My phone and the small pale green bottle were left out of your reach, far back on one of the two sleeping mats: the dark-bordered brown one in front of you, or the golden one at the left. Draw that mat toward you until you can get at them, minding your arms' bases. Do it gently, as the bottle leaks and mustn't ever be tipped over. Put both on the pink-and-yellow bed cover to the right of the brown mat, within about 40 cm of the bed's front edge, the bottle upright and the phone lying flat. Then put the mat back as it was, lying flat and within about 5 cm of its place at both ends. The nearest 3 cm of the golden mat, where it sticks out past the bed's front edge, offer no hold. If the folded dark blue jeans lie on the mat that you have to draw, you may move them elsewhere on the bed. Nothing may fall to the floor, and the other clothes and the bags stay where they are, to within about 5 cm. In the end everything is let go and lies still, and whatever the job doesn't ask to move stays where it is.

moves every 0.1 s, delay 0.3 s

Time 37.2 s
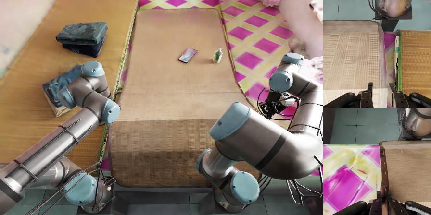C557 R631710366500594467400500501009 L434708365500599485400500502030

R501503499 L500502497502500500500
R500503499 L500502497
R500503499 L500502497503500500500
R500503499 L500502497
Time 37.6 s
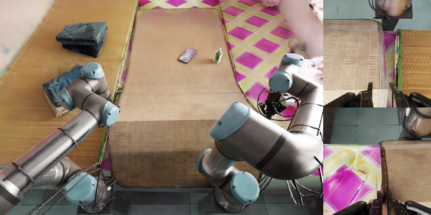C557 R631711366500594467400500501009 L434708364500599487400500502030

R500502499 L500502497
R500502499 L500502497
R500502498 L500502497502500500500
R500502498 L500502497
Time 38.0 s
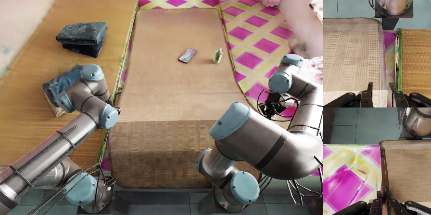C557 R631712366500594467400500501009 L434709364500599489400500502030

R500502498 L500502497
R500502499 L500502497502500500500
R501502499 L500502497
R501502499 L500502497503500500500
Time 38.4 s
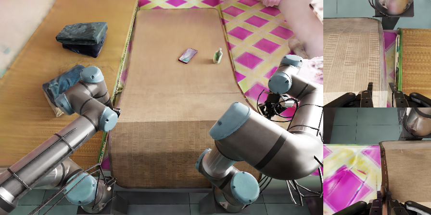C557 R631712365500594467400500501009 L434709363500600490400500502030

R501502499 L500501498
R501502499 L500501498
R500502499 L500501497
R500502499 L500502497502500500500
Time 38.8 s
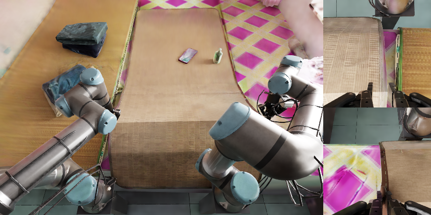C557 R631713365500594467400500501009 L434710362500600492400500502030

R500502499 L500502497
R500502499 L500502497
R500502499 L500502497502500500500
R500503499 L500502497
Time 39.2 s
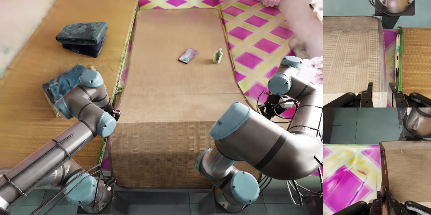C557 R631713365500594467400500501009 L434710361500600494400500502030

R500502499 L500502497
R500502499 L500502497502500500500
R500502499 L500502497
R501502499 L500502497503500500500
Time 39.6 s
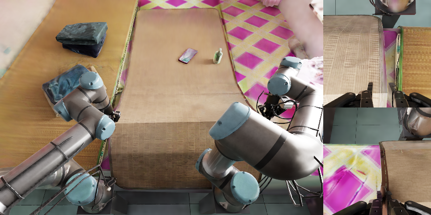C557 R631714365500594467400500501009 L434711361500600495400500502030

R501502499 L500502497
R501502499 L500502497
R501502499 L500502497502500500500
R500503498 L500502497
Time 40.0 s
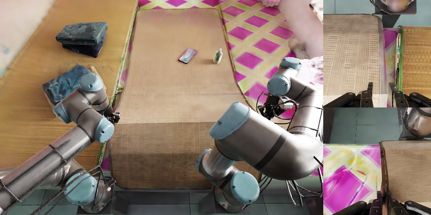C557 R631714364500594467400500501009 L434711360500600497400500502030

R500502499 L500501498
hold
hold
hold
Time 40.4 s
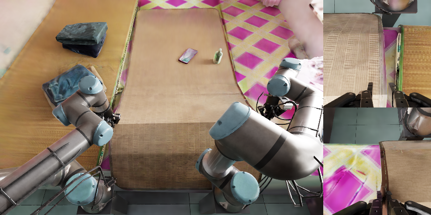C557 R631715364500594467400500501009 L434712359500600499400500502030

hold
hold
hold
L499504500504500500500
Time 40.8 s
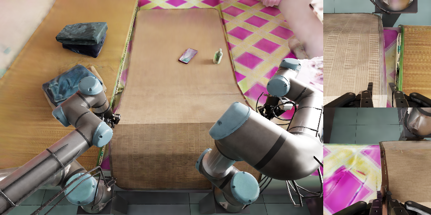C557 R631715364500594467400500501009 L434712359500600499400500502030

L497508500507500500500
L496511501510500500500
L495511501509500500500
L495511501509500500500
L496511501508500499500
L496511501508500499500
L497510500507500499500
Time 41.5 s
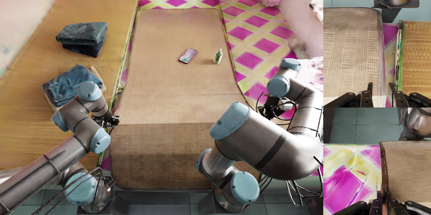C557 R631715364500594467400500501009 L433714359500600506400500502030

L497509500507500500500
L497508500506500500500
L497507500505500500500
L498506500503500500500
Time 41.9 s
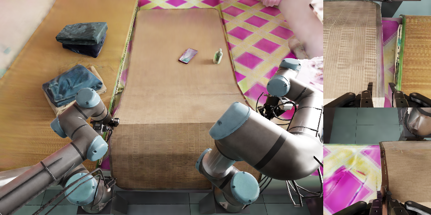C557 R631715364500594467400500501009 L433717359500599512400500502030

L499506500
L500506500
L500506500
L500505500
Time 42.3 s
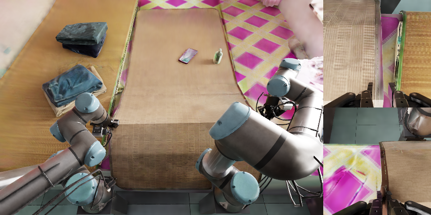C557 R631715364500594467400500501009 L432718359500599517400500502030

L500505500
L500505500
L500505500
L500505500
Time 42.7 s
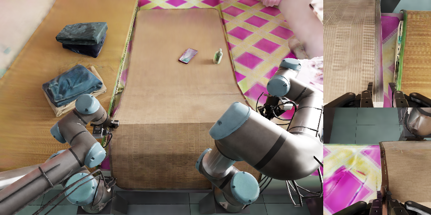C557 R631715364500594467400500501009 L432720359500599517400500502030

L500504500
L500504500
L500504500
L500505500
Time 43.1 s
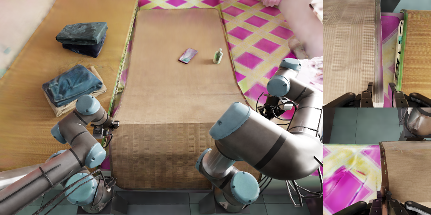C557 R631715364500594467400500501009 L432721359500599517400500502030

L500505500
L500505500
L500504500
L500503500
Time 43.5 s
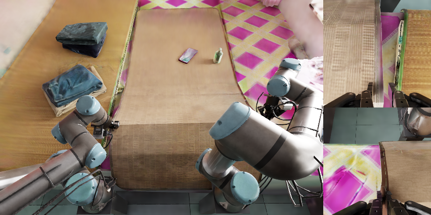C557 R631715364500594467400500501009 L432721359500599517400500502030

L500502500
hold
hold
hold
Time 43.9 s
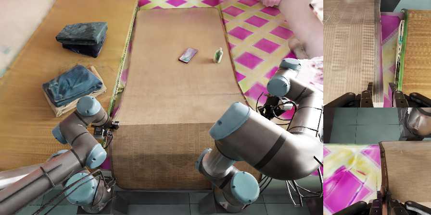C557 R631715364500594467400500501009 L432722359500599517400500502030

L500500500500500500470
L500500500500500500470
L500500500500500500470
hold
L499500500500500500476
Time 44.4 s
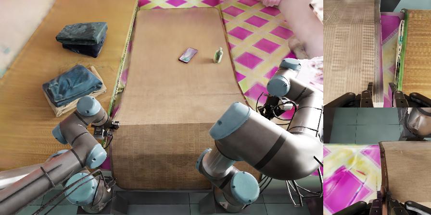C557 R631715364500594467400500501009 L432722359500599517400500502030

L499500500500500500491
hold
hold
hold
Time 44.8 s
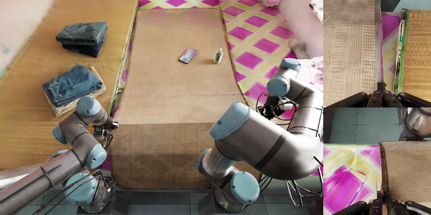C557 R631715364500594467400500501009 L432722359500598517400500502000

hold
hold
hold
hold
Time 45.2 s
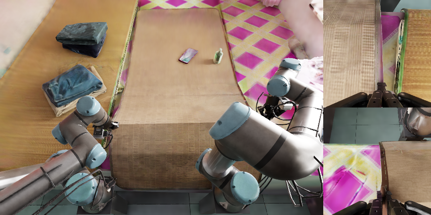C557 R631715364500594467400500501009 L432722359500598517400500502000

hold
hold
hold
hold
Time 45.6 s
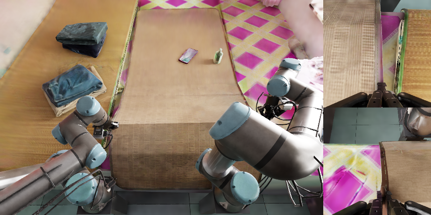C557 R631715364500594467400500501009 L432722359500599517400500502000

hold
L500494499
L499488498
L501486498500500500530
L504485499500500500530
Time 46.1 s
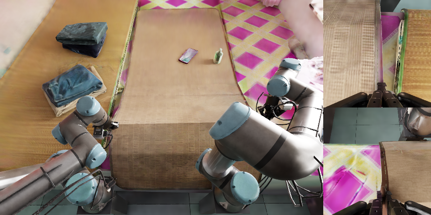C557 R631715364500594467400500501009 L432722359500599517400500502000

L506490499500500500530
L507494500500500500530
L508497501501500500523
L507499501501500500509
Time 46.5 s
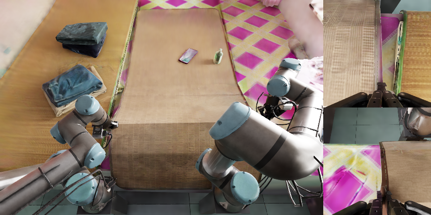C557 R631715364500594467400500501009 L432720358500599517400500502000

L506500501
L506500501
L504502501
L503503501
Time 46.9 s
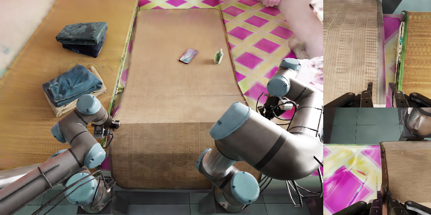C557 R631715364500594467400501501009 L433719358500599517400500502030

L502503501
L501504501
L500504501
L500504501
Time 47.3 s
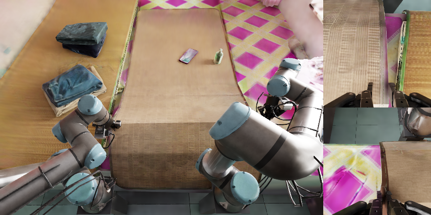C557 R631715364500594467400500501009 L434719359500598518400500502030

L500504501
L500504501
L500504501
L500504501
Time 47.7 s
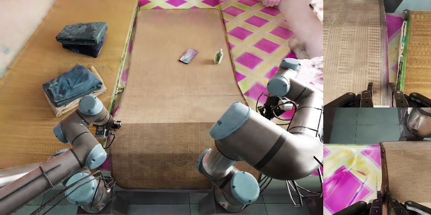C557 R631715364500594467400500501009 L435720359500598518400500502030

L500504501
L500503501
L500502500
hold
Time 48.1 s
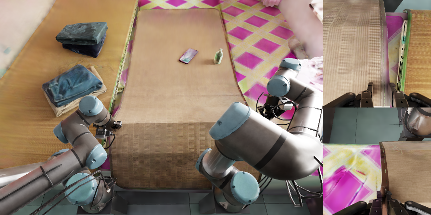C557 R631715364500594467400500501009 L435721359500598518400500502030

hold
hold
L500500500500500500470
L500500500500500500470
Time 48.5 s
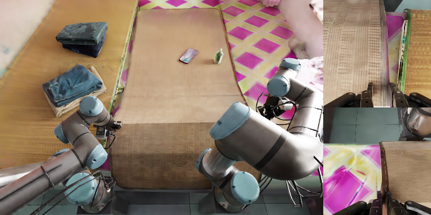C557 R631715364500594467400500501009 L435722359500598518400500502030

L500500500500500500470
hold
L499500500500500500476
L497500500500500501490
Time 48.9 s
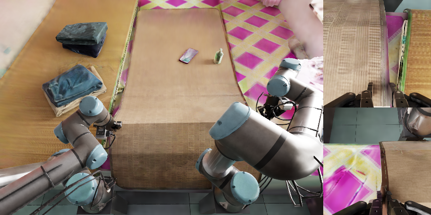C557 R631715364500594467400500501009 L435722359500598518400500502026

L497500500500500501490
L497500500500500501490
L497501500
L497501500
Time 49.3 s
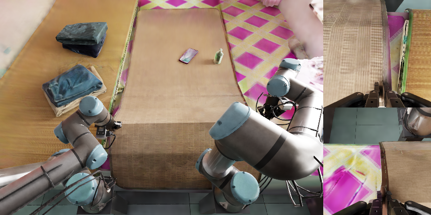C557 R630715364500594467400500501009 L435721359501598518400501502009

L497501500
L497501500
L497501500
L498501500
R502499500500500500521 L498501500
R502499500500500500521 L498501500
R502499500500500500521 L498501500
R502499500500500500521 L498501500
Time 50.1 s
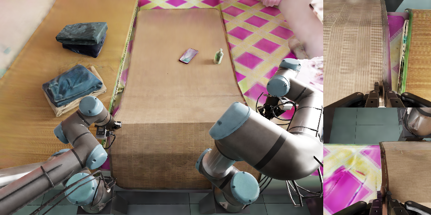C557 R630715364500594467400500501009 L435721359501598518400501502009

R500493503500500500524
R500487505500500500509
R499474510500500500528
R499463514500500500528
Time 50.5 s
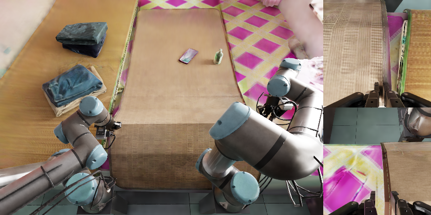C557 R631715364500594467400500501030 L435722359500598518400500502009

R499453517500500500540
R499446520500500500540
R499452518500500500539
R498459515500500500530
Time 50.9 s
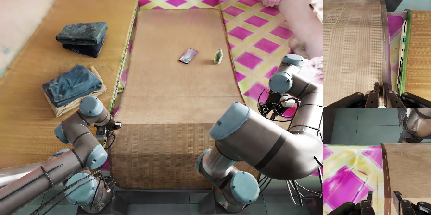C557 R631710366500594467400501501044 L435722359500598518400500502009

R498471511500500500520
R498480507500500501511
R499488505
R499493503
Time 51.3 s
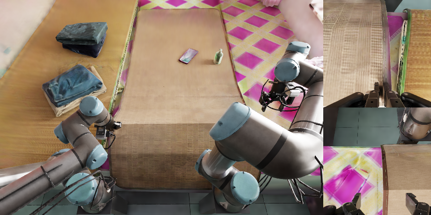C557 R631698370501594467400501501081 L435722359500598518400500502009

R499497502
R499499501
hold
hold
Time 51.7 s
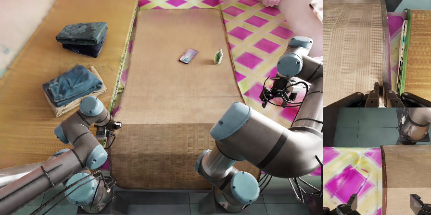C557 R631694371500594467400501501088 L435722359500598518400500502009

hold
R501500506501501499500
R506499522502502496500
R513498547504503492500
R518499580507505487500
R520501614510507483500
R516506648515509480500
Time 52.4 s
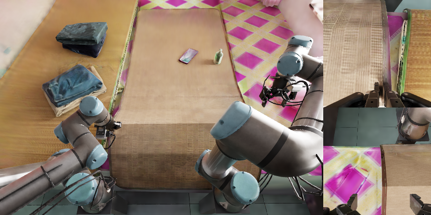C557 R631694373500595467400501502088 L435722359500598518400500502009

R510506624513507483500
R499512646516509482500
R495511609513507487500
R481518637517509486500
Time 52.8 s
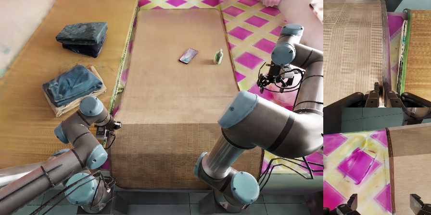C557 R636694397511596474401513507088 L435722359500598518400500502009

R482515605514507490500
R463525637519509488500
R468520606515507491500
R445531636521509490500
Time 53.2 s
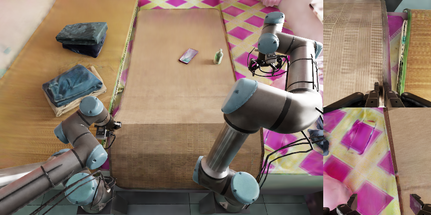C557 R635697428522596485404524516088 L435722359500598518400500502009

R454525604517507493500
R428537629523509493500
R441530598518507495500
R413542617523509496500
